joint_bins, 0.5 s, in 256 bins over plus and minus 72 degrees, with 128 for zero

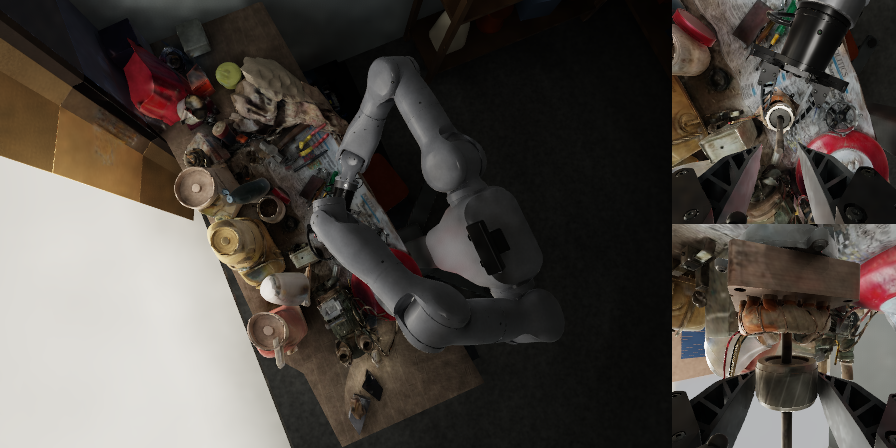R joints -59 -6 -1 -105 -125 42 -13, 323 -191 138, 59 78 -21, -80 60 0, 43. L joints 146 110 -147 -71 -80 47 -52, 322 -187 261, -1 -1 -100, -96 28 0, 30. Camera 361 -79 1352, -5 -11 -99, -92 39 0

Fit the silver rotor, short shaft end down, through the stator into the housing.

128 128 128 128 128 128 128 0 133 129 129 128 127 128 134 0
